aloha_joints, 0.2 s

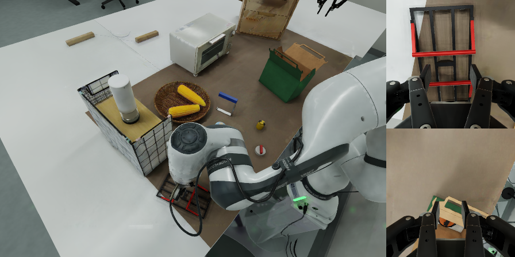R joints -14 -19 25 -108 8 91 89, 432 -224 343, 0 0 -100, -98 -22 0, 34. L joints 50 8 -3 -120 -3 127 34, 375 801 73, 3 -2 -100, 29 -96 3, 56. Camera 241 956 716, 35 -45 -82, -73 -68 6
[0.866, 0.142, -0.053, -2.095, -0.057, 2.224, 0.593, 0.64, -0.240, -0.325, 0.443, -1.892, 0.138, 1.583, 1.549, 0.39]

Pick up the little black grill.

[0.861, 0.157, -0.041, -2.106, -0.013, 2.245, 0.530, 0.64, -0.240, -0.325, 0.443, -1.892, 0.138, 1.583, 1.549, 0.38]
